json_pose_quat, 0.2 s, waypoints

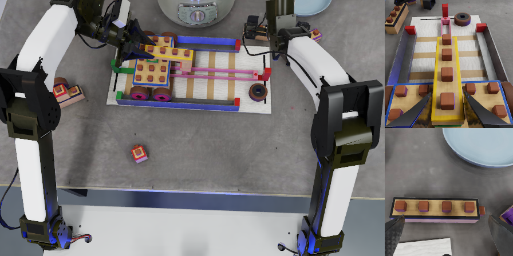R 578 -234 80, 70 -10 -71, -13 -99 0, 87. L 470 103 117, -4 -83 -55, -100 5 0, 31. Camera -2 -28 795, 35 2 -94, 3 -100 -1
{"right": {"position": [0.578, -0.234, 0.080], "rotation": [0.027, 0.922, -0.061, 0.383], "gripper": 0.087}, "left": {"position": [0.470, 0.103, 0.117], "rotation": [0.344, 0.608, -0.638, 0.325], "gripper": 0.031}}

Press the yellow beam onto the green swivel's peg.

{"right": {"position": [0.578, -0.234, 0.079], "gripper": 0.088}, "left": {"gripper": 0.000}}
